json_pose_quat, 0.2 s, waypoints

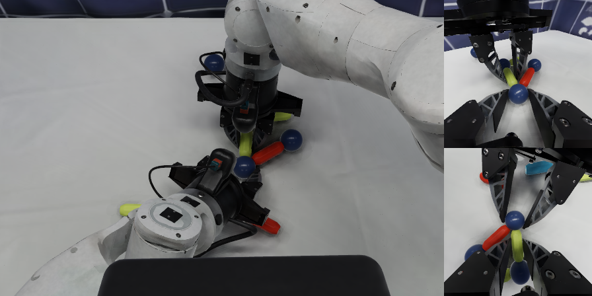R 453 -15 23, -25 5 -97, 18 98 0, 19. L 403 -9 20, 70 -41 -59, -50 -87 0, 34. Camera 4 3 854, 46 2 -89, 1 -100 -2
{"right": {"position": [0.453, -0.015, 0.023], "rotation": [0.127, -0.087, -0.988, -0.013], "gripper": 0.019}, "left": {"position": [0.403, -0.009, 0.020], "rotation": [0.118, 0.862, -0.231, 0.436], "gripper": 0.034}}

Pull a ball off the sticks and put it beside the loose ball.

{"right": {"position": [0.454, -0.011, 0.022], "rotation": [0.127, -0.132, -0.983, -0.019], "gripper": 0.005}, "left": {"position": [0.403, -0.008, 0.019], "rotation": [0.114, 0.860, -0.230, 0.440], "gripper": 0.022}}
